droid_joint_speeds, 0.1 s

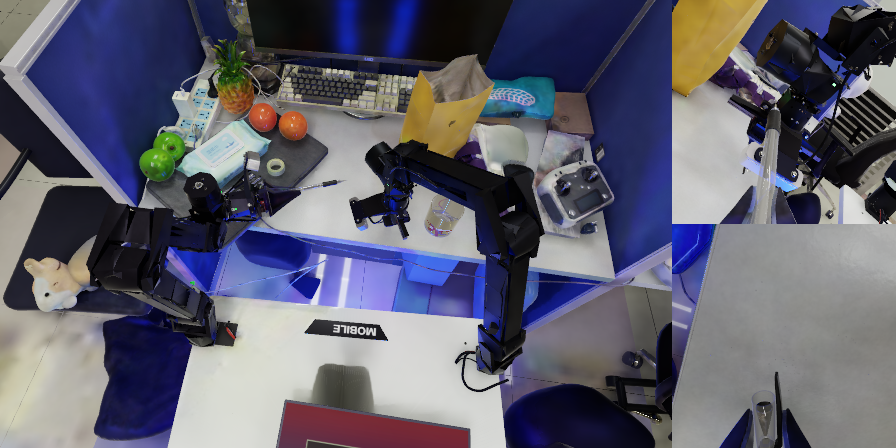R joints 37 114 83 -57 2 -73, 307 -88 36, 2 -2 -100, 94 33 1, 14. L joints -2 83 18 66 69 -35, 276 136 178, 34 -94 0, -76 -27 59, 8. Camera -176 14 894, 47 3 -88, 9 -100 1

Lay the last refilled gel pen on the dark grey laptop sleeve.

[0.00, 0.08, -0.01, 0.03, -0.01, -0.01, 1.00, 0.00, 0.04, -0.01, 0.09, 0.02, 0.45, 1.00]
